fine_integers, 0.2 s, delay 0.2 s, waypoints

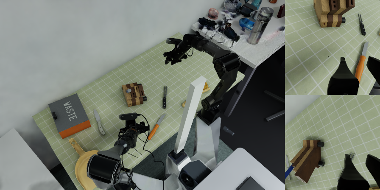R 330 -301 185, 39 18 -90, -40 -85 -34, 33. L 160 72 110, 45 -62 -64, -65 -72 24, 45. Camera -321 443 1147, 47 -39 -79, -64 -77 0
33019,-30136,18473,-27369,6802,-4983,3279,16023,7220,11003,23446,-7521,9342,4489

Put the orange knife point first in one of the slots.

35640,-32625,21377,-26722,5490,-5837,3304,12322,4566,8532,21547,-11999,9867,4536
